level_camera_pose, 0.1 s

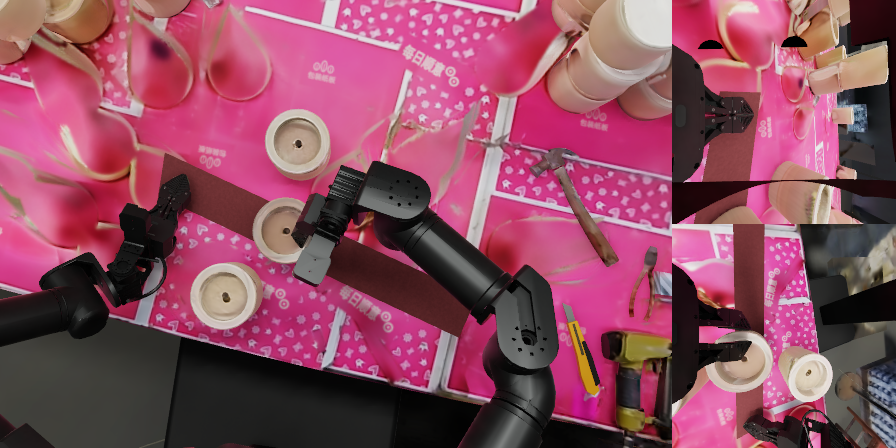R -48 1226 16, -19 95 -26, -90 -7 42, 21. L -316 1332 141, 22 61 76, 96 0 -28, 0. Camera 1352, 0 100 4, 100 0 0
R488807254481595474410493542021 L421833285522561576596500472000

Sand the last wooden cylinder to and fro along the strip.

R484807256481595474410493542000 L421835284522563575596500472000
